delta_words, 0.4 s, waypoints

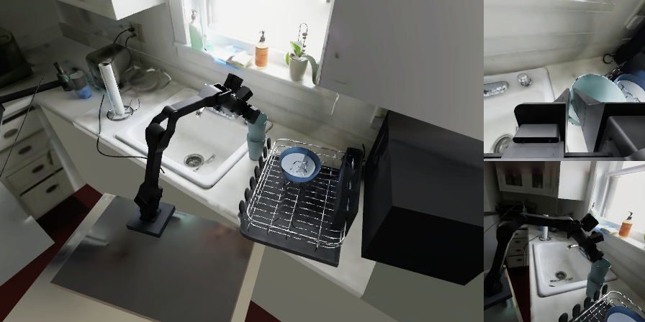R 44 770 1039, 64 66 40, 61 -11 -79, 5. Camera 1000, 0 71 70, 100 0 0

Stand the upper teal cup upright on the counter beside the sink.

R right 3 up 42 away 4 tipaway 1 tipright 1 close 5
